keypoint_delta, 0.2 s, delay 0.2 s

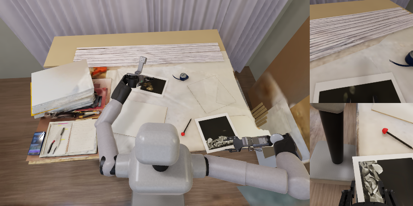R 429 1007 308, -77 63 9, -3 -17 98, 47. L -47 1013 840, 41 67 62, 89 -13 -44, 47. Camera 1083, 0 86 52, 100 1 0

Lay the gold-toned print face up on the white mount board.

R500500500 L411496511474506521466505499
